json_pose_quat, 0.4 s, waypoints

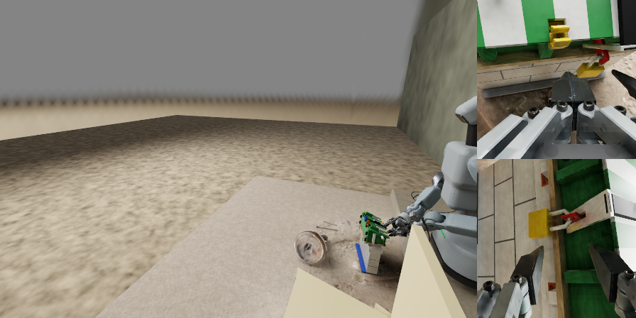R 353 5 240, 68 61 -41, 49 4 87, 45. L 328 88 257, 65 -24 -72, -7 -96 26, 0. Camera 602 1836 1219, 44 -86 -28, -89 -45 0
{"right": {"position": [0.353, 0.005, 0.240], "rotation": [0.147, 0.453, 0.707, 0.523], "gripper": 0.045}, "left": {"position": [0.328, 0.088, 0.257], "rotation": [0.136, 0.928, 0.014, 0.348], "gripper": 0.000}}

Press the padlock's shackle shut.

{"right": {"position": [0.346, -0.006, 0.229], "gripper": 0.054}, "left": {"position": [0.327, 0.088, 0.257], "rotation": [0.134, 0.928, 0.013, 0.348]}}
